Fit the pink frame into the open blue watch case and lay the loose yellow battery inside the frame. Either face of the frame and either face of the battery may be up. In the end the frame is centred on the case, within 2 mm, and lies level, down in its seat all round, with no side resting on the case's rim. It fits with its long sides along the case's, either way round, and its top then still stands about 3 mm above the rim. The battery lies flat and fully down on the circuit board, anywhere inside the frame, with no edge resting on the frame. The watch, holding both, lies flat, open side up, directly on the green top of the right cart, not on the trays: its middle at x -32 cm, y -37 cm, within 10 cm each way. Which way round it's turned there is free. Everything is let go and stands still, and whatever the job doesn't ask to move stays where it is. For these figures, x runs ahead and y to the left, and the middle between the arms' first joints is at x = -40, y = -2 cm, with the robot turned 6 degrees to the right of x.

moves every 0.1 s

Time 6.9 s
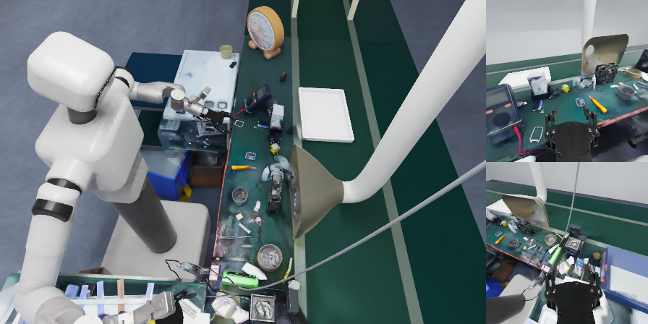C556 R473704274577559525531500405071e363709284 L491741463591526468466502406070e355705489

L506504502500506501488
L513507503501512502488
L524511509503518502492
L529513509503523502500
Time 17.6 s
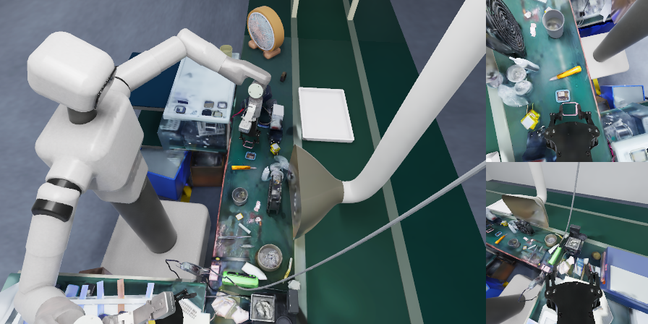C556 R473704274577559525531500405071e363709284 L509758449486592464404496528037e450663493

L508503490500495505500e514499484
L505502493500497503500e511497487
L503501499
L502500499
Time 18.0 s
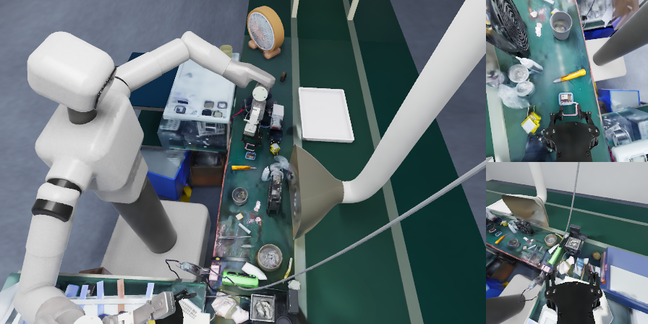C556 R473704274577559525531500405071e363709284 L510759446484592463403493524037e453663489

hold
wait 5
L500504495
L499509489
L498512487
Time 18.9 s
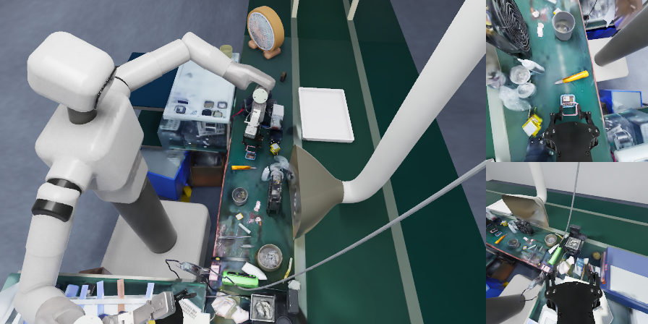C556 R473704274577559525531500405071e363709284 L511761444485592463403493524037e454663488

L497511488
L498508491
L498507495
L499508498
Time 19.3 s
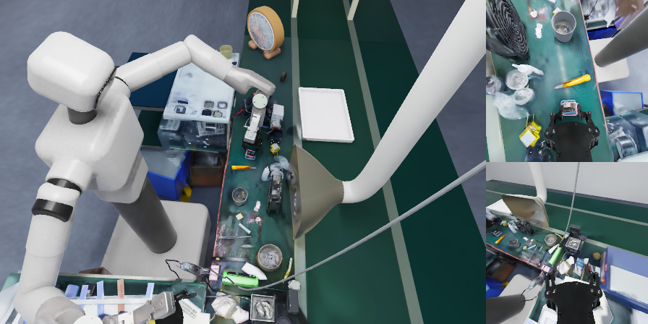C556 R473704274577559525531500405071e363709284 L511764441484592463403493524037e455665487

L499507499
L499506499
L499506499
L499506499
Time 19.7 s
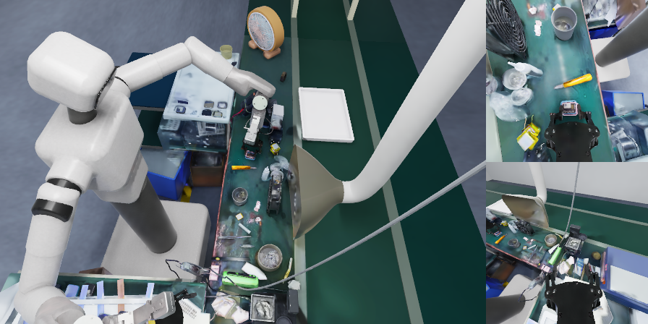C556 R473704274577559525531500405071e363709284 L511766441484592463403493524037e456666486

L499506499
L499504499
L499502499
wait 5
L499500500
L499498500
L500499500
L500499501
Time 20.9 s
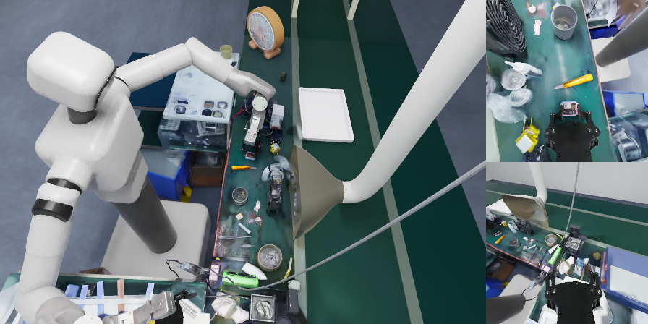C556 R473704274577559525531500405071e363709284 L511767441484592463403493524037e456666486

L502499502
L502499502
L502500502502500499500
L501500501503500498500
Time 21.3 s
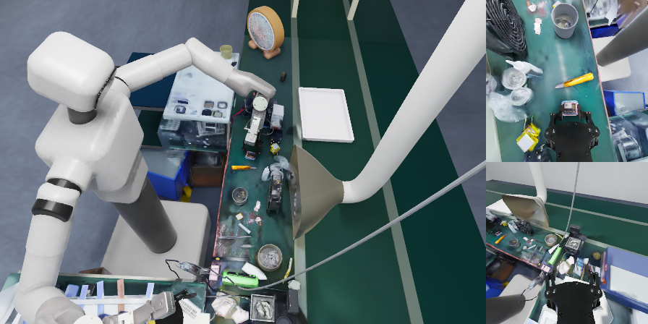C556 R473704274577559525531500405071e363709284 L511767441485592464403494524037e456666485

L501500501504500496500
L501500502504500496500
L501500502504500496500
L501500502504500495500
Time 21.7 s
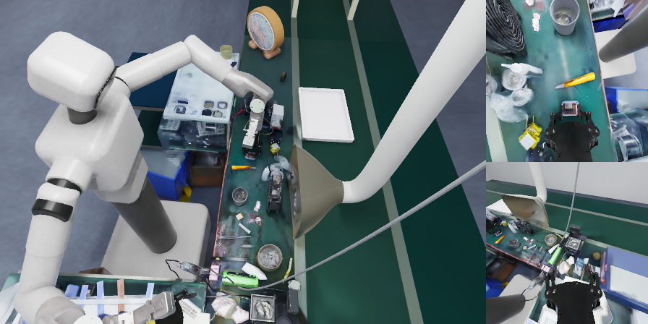C556 R473704274577559525531500405071e363709284 L511768441490595469403498524037e456664486

L501500502503500497500
L500500502
L500500502
L500499502
L500499502
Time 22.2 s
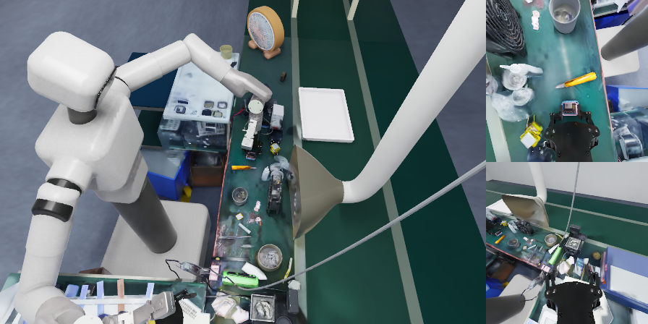C556 R473704274577559525531500405071e363709284 L512768441492595471403499524037e455663487

hold
hold
hold
L500500501500500500524
L500500501499500500524
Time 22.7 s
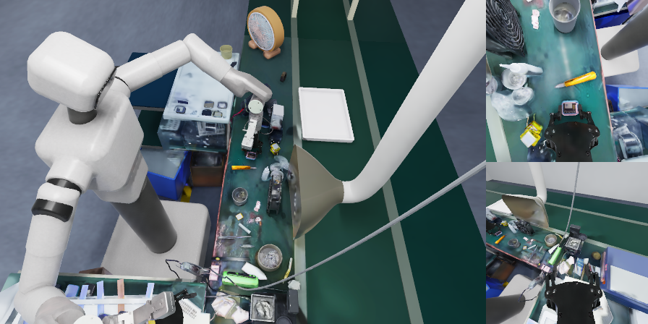C556 R473704274577559525531500405071e363709284 L512768442492595471403499524050e455663487

L500500500499500500517
hold
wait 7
L500502500
L499505500
